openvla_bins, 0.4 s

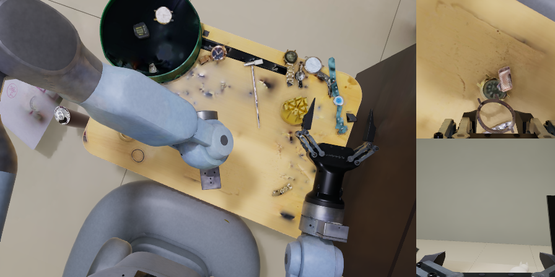R 247 -65 711, 19 -98 1, 98 19 -1, 103. L -6 24 1008, -1 5 100, -99 10 -1, 42. Camera 1056, 1 -4 -100

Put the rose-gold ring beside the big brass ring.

128 128 128 128 128 128 255 85 122 126 128 126 76 67
